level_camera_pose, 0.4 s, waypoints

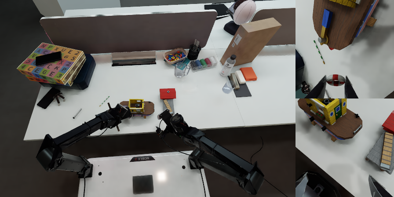R 80 860 339, -48 68 56, 76 1 65, 87. L -211 880 397, -16 81 56, 32 58 -75, 25. Camera 981, -1 87 50, 100 1 0
R520715335452568556576501565087 L447720349484581556532558425025

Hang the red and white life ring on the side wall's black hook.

R520715335452568556576501565088 L460717346492556582576557469014
